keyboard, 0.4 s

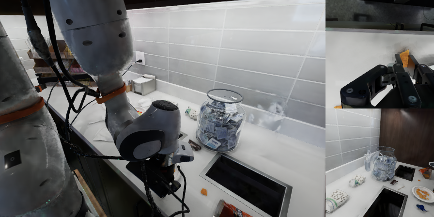R -4 531 356, -3 100 -2, -75 0 66, 16. Camera 550, 0 48 88, 100 1 0

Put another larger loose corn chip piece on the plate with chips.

> d1 r7 w4
